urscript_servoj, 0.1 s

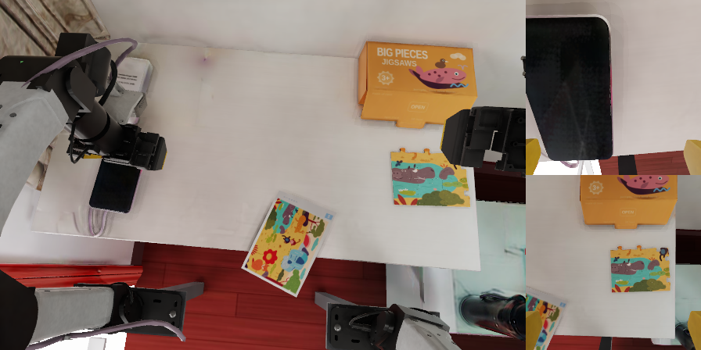R joints -12 76 97 -84 -6 -11, 271 -280 311, 47 1 -88, 2 -100 -1, 94. L joints 3 92 70 -70 2 9, 271 251 110, -4 -3 -100, -10 -99 3, 94. Camera 97 -7 698, 26 2 -97, 8 -100 0
servoj([-0.2108, 1.3223, 1.6862, -1.4606, -0.1044, -0.1984]) # right
rq_move(0) # right
servoj([0.0507, 1.6080, 1.2183, -1.2183, 0.0285, 0.1613]) # left
rq_move(1) # left

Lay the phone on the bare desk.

servoj([0.1441, 1.5847, 1.2261, -1.2218, 0.0039, 0.2513]) # left
rq_move(0) # left
